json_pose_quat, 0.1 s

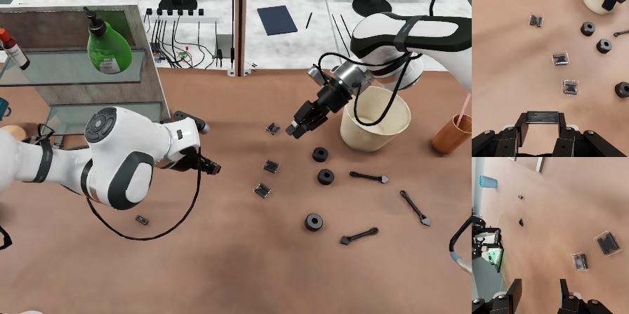R 513 -154 215, -39 67 -63, 33 -53 -78, 48. L 414 73 194, 27 -47 -84, -57 -78 25, 40. Camera 14 2 887, 53 0 -85, 2 -100 1
{"right": {"position": [0.513, -0.154, 0.215], "rotation": [0.417, -0.869, -0.244, 0.106], "gripper": 0.048}, "left": {"position": [0.414, 0.073, 0.194], "rotation": [0.194, 0.921, -0.267, 0.205], "gripper": 0.040}}

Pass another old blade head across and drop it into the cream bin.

{"right": {"position": [0.507, -0.112, 0.215], "rotation": [0.470, -0.843, -0.231, 0.121]}, "left": {"position": [0.441, 0.020, 0.185], "rotation": [0.190, 0.883, -0.355, 0.243], "gripper": 0.000}}
